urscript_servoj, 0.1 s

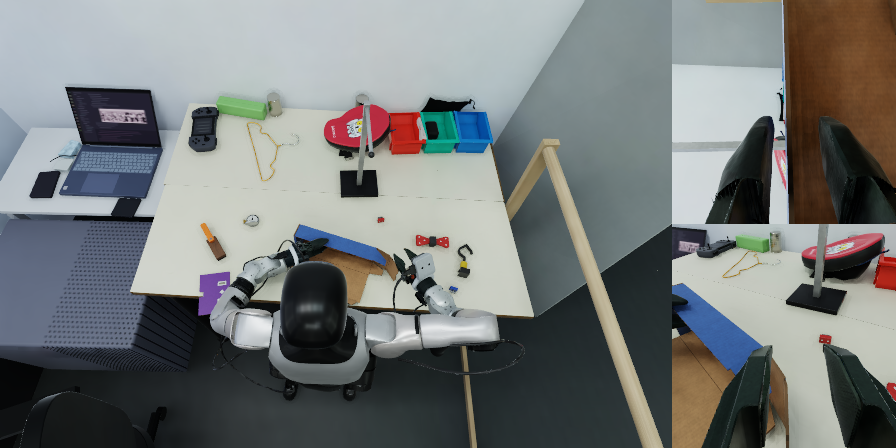R joints 10 -106 57 -25 71 -58 3, 245 -206 158, 86 48 -18, 49 -87 -1, 30. L joints -20 38 -32 7 55 -38 7, 301 5 97, 45 -89 -3, -5 1 -100, 25. Camera -186 -34 1072, 49 1 -87, 3 -100 1
servoj([0.1693, -1.8515, 1.0001, -0.4404, 1.2457, -1.0065, 0.0511]) # right
rq_move(162) # right
servoj([-0.3427, 0.6560, -0.5508, 0.1269, 0.9558, -0.6691, 0.1274]) # left
rq_move(176) # left

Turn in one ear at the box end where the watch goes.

servoj([0.1736, -1.8552, 1.0039, -0.4375, 1.2395, -1.0114, 0.0409]) # right
rq_move(161) # right
servoj([-0.3441, 0.6556, -0.5378, 0.1145, 0.9542, -0.6488, 0.1250]) # left
rq_move(173) # left
